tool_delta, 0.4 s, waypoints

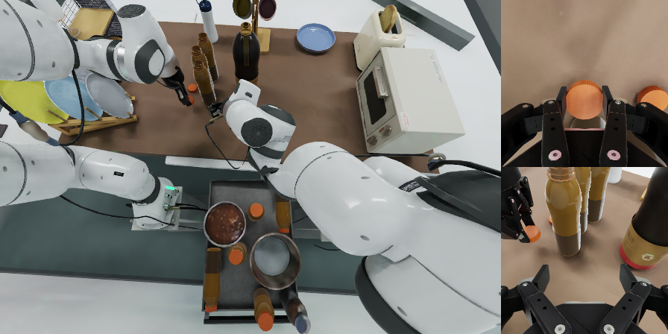R -96 560 455, -34 57 74, 90 -4 44, 88. L -269 640 517, 6 100 3, -37 -1 93, 41. Camera 702, 0 95 32, 100 0 0

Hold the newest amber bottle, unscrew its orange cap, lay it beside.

R484502497503495502500 L489506547502501500460
